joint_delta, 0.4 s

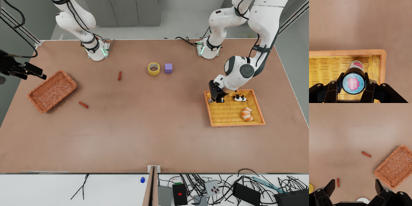R joints 1 0 -1 -88 2 84 1, 532 -519 467, -8 3 -100, -3 -100 -2, 89. L joints 6 8 -14 -140 5 148 78, 486 471 89, 0 1 -100, -100 -2 0, 47. Camera 822 25 938, -33 -1 -94, 0 100 -1

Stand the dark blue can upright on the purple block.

L500398495497448406539459
